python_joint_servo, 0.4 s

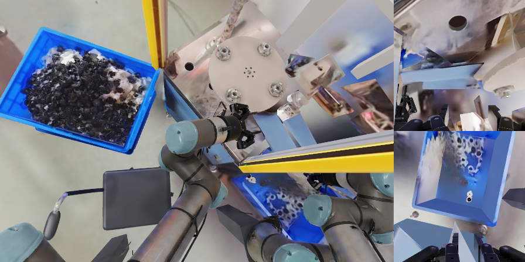R joints -112 -73 -147 -46 90 -60, 219 -576 667, 6 -3 -100, -61 79 -6, 25. L joints 31 -51 94 -191 -114 25, 440 -347 803, 6 -88 -47, 98 -3 18, 58. Camera 349 -40 1422, 17 -17 -97, -24 -96 13
right.servo_j([-1.961, -1.273, -2.572, -0.800, 1.564, -1.049])
right.gripper.move(0.025)
left.servo_j([0.535, -0.899, 1.636, -3.340, -1.984, 0.439])
left.gripper.move(0.058)

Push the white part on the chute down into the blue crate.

right.servo_j([-1.964, -1.136, -2.450, -1.058, 1.565, -1.052])
right.gripper.move(0.057)
